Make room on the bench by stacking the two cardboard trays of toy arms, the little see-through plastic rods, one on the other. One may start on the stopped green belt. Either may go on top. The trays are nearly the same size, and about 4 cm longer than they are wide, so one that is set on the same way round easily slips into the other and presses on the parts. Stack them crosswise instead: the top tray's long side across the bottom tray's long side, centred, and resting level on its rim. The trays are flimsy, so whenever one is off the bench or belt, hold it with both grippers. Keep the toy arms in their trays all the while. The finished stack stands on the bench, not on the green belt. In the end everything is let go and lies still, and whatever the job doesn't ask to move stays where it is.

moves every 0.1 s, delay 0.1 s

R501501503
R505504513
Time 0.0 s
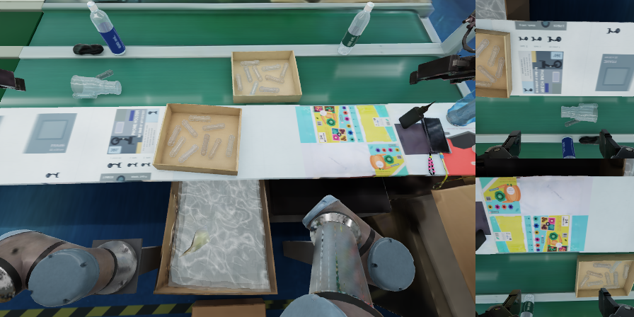C568 R602587330496587549400498496088 L378586317496587549400498494087

R510509528499500500500
R516518546498499500500
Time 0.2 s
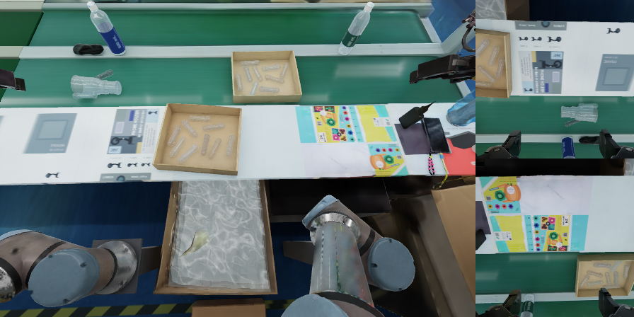C568 R602587331496587549400498496088 L378586317496587549400498494087

R518528566497499500500
R517540586497499500500
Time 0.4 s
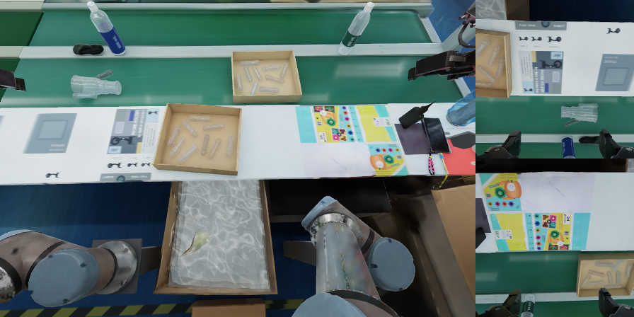C568 R604589335496587549400498496088 L378586317496587549400498494087

R511555603496499500500
R501571617496499500500
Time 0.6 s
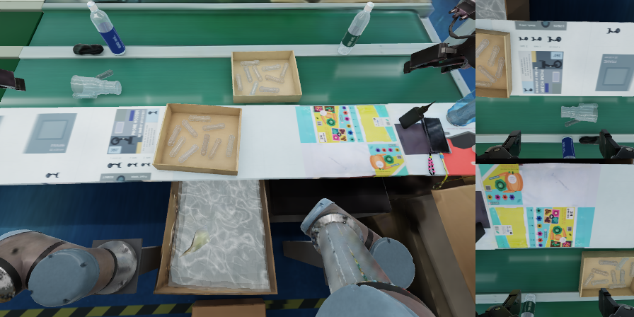C568 R606593345496588547400498496088 L378586317496587549400498494087

R496560594497499500500
R484573599
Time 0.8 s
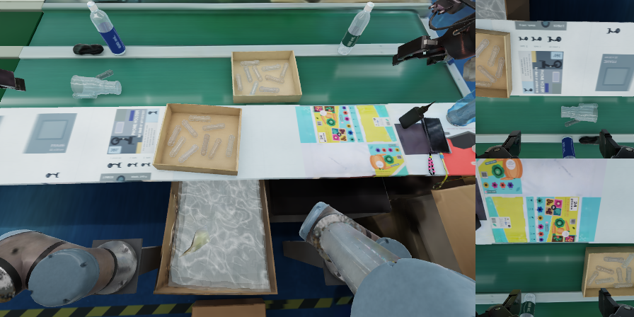C568 R607601358496589546400498495088 L378586317496587549400498494087

R470587601498499499500
R473572580
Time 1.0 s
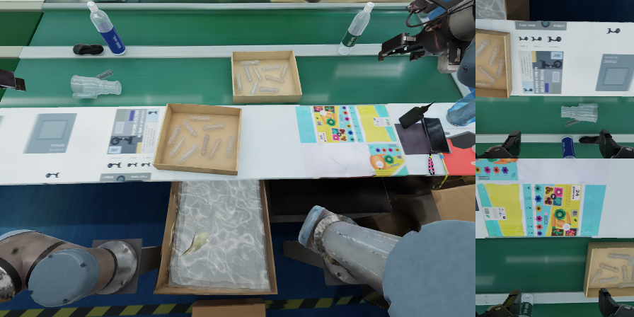C568 R606609370496589545400498495088 L378586317496587549400498494087

R460587585
R447599584499499499500
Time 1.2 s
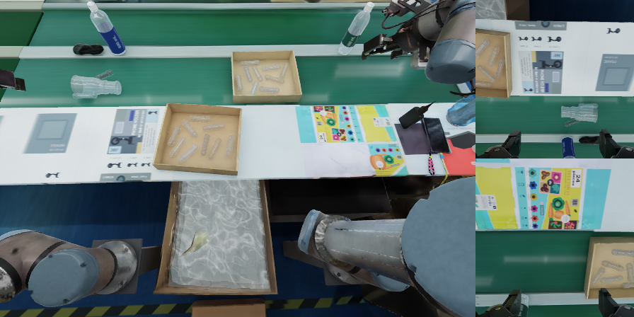C568 R602619381496590544400498495088 L378586317496587549400498494087

R455581565
R444593564
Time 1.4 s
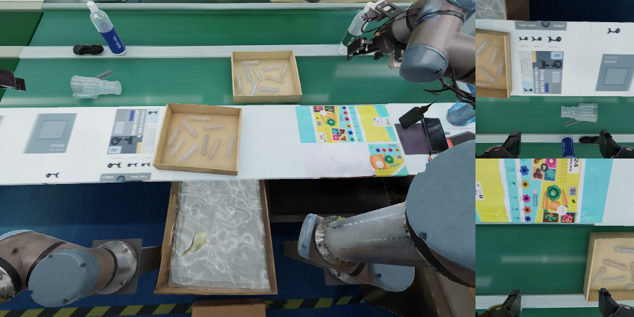C568 R597629391496590544400498494088 L378586317496587549400498494087

R437599557
R448580543
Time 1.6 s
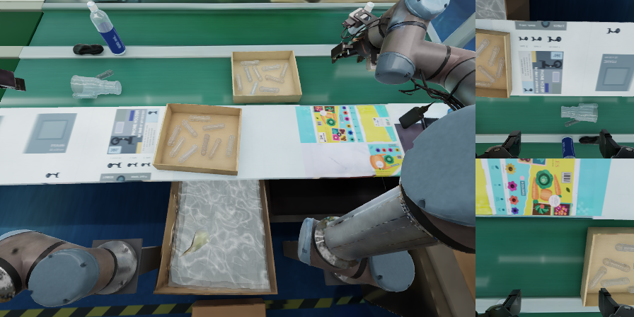C568 R590640398496590543400499494088 L378586317496587549400498494087

R443584539500499499500
R444581531
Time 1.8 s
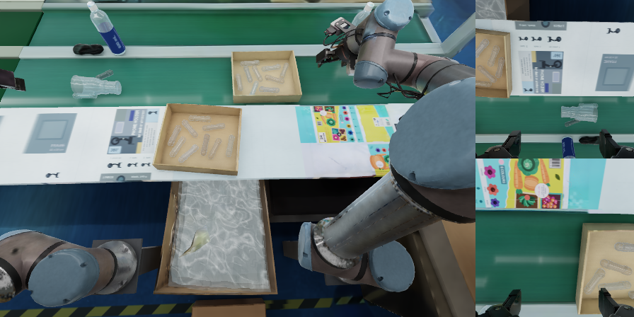C568 R583651404496590543400499494088 L378586317496587549400498494087

R447575526
R457561519
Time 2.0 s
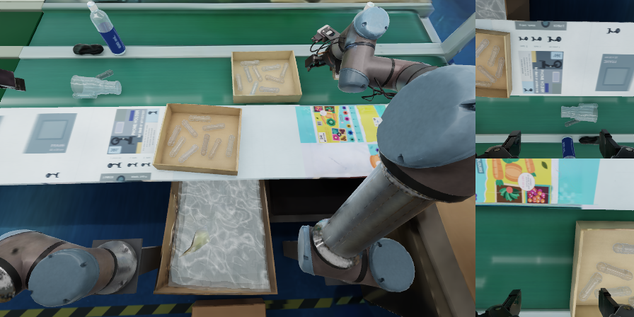C568 R577661408496590543400499493088 L378586317496587549400498494087

R470542512
R482525507
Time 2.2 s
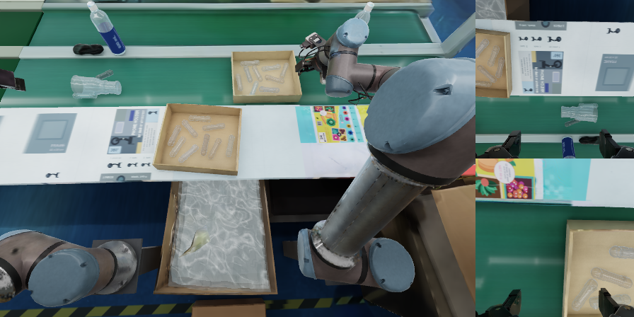C568 R571669411496590543400499493088 L378586317496587549400498494087

R491513503
R495506502
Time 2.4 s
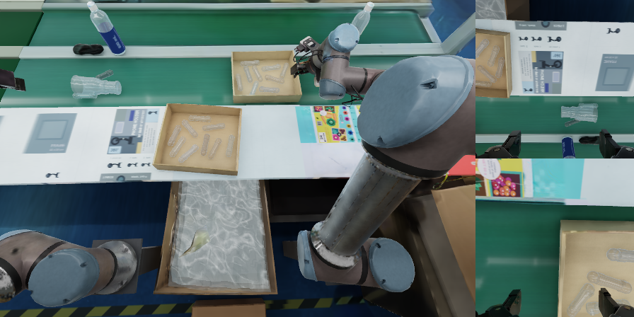C568 R568672412496590543400499493088 L378586317496587549400498494087

R498503501
hold
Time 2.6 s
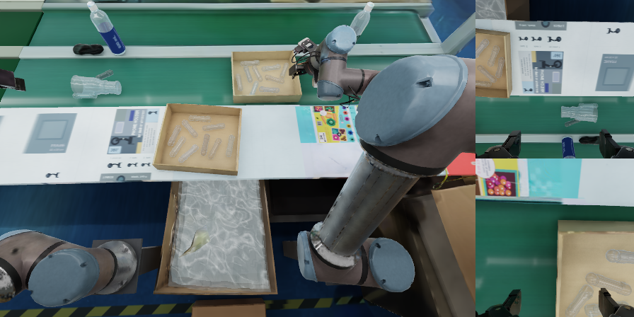C568 R567674412496590543400499493088 L378586317496587549400498494087

hold
R502498499
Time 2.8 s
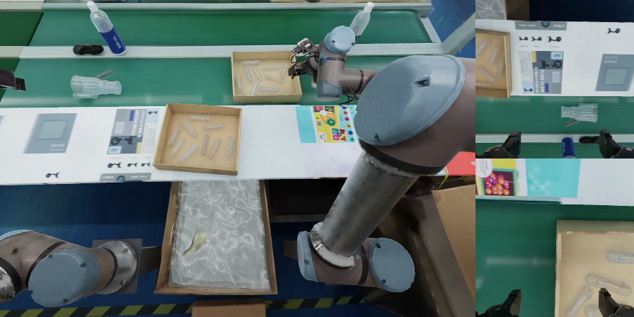C568 R567674412496590543400499493088 L378586317496587549400498494087

R502498499
R502498499
R502498499
R501498499
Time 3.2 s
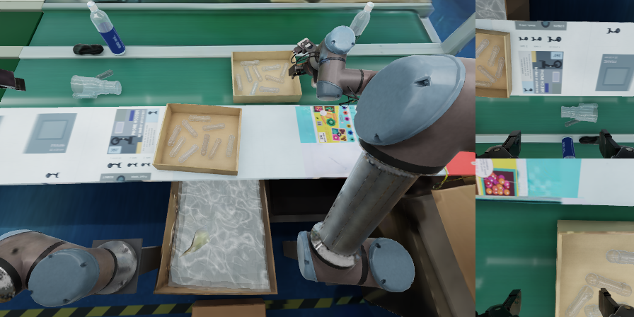C568 R567674412497590543400499493088 L378586317496587549400498494087

hold
hold
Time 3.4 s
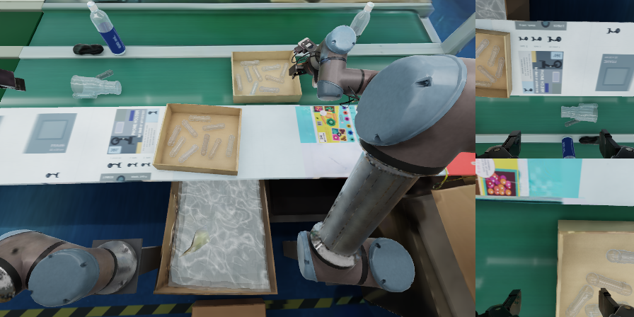C568 R568674412497590543400499493088 L378586317496587549400498494087

L501499503
L505497511
L511493524
L519489542
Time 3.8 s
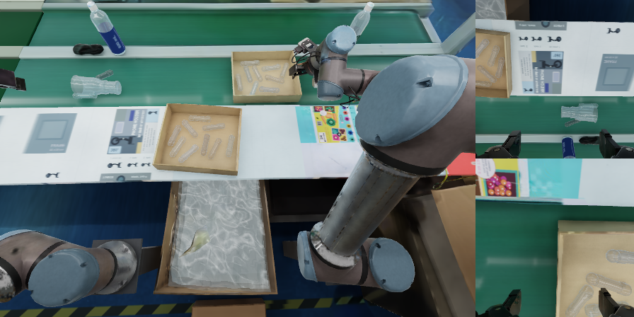C568 R568674412496590543400499493088 L378586318496587549400498494087

L528486560499500499500
L538486578
